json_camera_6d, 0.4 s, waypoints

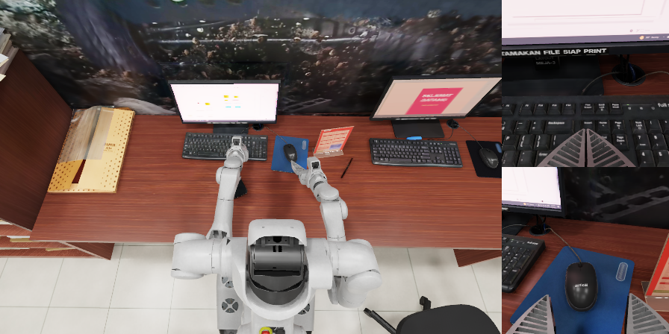R 239 -26 1356, -15 -44 89, 98 -19 7, 78. L -54 -114 1475, 6 -37 93, 100 5 -5, 0. Camera 1302, -2 -47 -88
{"right": {"position": [0.239, -0.026, 1.356], "rotation": [-0.133, -0.879, -0.458, 0.980, -0.187, 0.073], "gripper": 0.078}, "left": {"position": [-0.054, -0.114, 1.475], "rotation": [0.027, -0.926, -0.376, 0.998, 0.048, -0.048], "gripper": 0.000}}

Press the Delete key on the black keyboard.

{"right": {"position": [0.238, -0.026, 1.356], "rotation": [-0.134, -0.879, -0.458, 0.980, -0.187, 0.073], "gripper": 0.080}, "left": {"position": [-0.052, -0.116, 1.475], "rotation": [0.025, -0.925, -0.380, 0.997, 0.049, -0.052], "gripper": 0.000}}
